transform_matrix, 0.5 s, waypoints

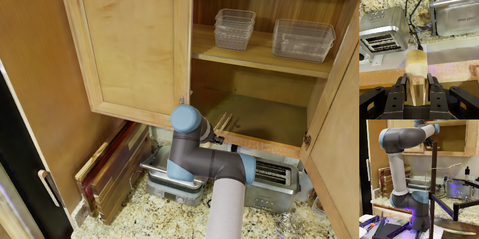R 504 139 563, 63 -13 -76, 21 98 0, 23. Camera -208 11 1226, 74 25 -63, 32 -95 0
matrix: -0.748 0.205 0.631 0.504 0.156 0.979 -0.134 0.139 -0.645 -0.002 -0.764 0.563; gripper: 0.023

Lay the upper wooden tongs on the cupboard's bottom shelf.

matrix: -0.747 0.207 0.632 0.650 0.157 0.978 -0.135 0.106 -0.646 -0.002 -0.763 0.556; gripper: 0.000
